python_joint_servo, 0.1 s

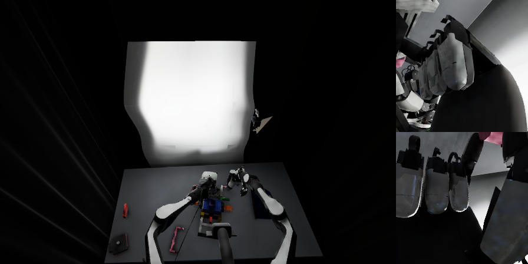R joints -34 -92 124 -133 19 118, 568 -150 35, -18 75 -63, -87 17 46, 25, tips 30 101 75, 33 49 80, 25 75 10, 40 75 -2, 55 74 -17. L joints 22 -108 107 -116 -25 160, 554 -60 43, -18 -69 -70, 98 -13 -11, 7, tips 36 -89 66, 34 -55 68, 16 -73 11, 31 -72 -3, 44 -72 -18. Camera -56 55 1193, 70 -2 -71, -4 -100 -2
right.servo_j([-0.590, -1.605, 2.168, -2.323, 0.333, 2.067])
right.gripper.move(0.025)
right.move_thumb(0.030, 0.101, 0.075)
right.move_index(0.033, 0.049, 0.080)
right.move_middle(0.025, 0.075, 0.010)
right.move_ring(0.040, 0.075, -0.002)
right.move_little(0.055, 0.074, -0.017)
left.servo_j([0.391, -1.880, 1.869, -2.030, -0.430, 2.793])
left.gripper.move(0.007)
left.move_thumb(0.036, -0.089, 0.066)
left.move_index(0.034, -0.055, 0.068)
left.move_middle(0.016, -0.073, 0.011)
left.move_ring(0.031, -0.072, -0.003)
left.move_little(0.044, -0.072, -0.018)

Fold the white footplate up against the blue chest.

right.servo_j([-0.601, -1.624, 2.178, -2.314, 0.321, 2.060])
right.gripper.move(0.031)
right.move_index(0.033, 0.050, 0.079)
left.servo_j([0.392, -1.876, 1.871, -2.034, -0.427, 2.789])
left.gripper.move(0.000)
left.move_thumb(0.036, -0.090, 0.066)
left.move_index(0.034, -0.054, 0.068)
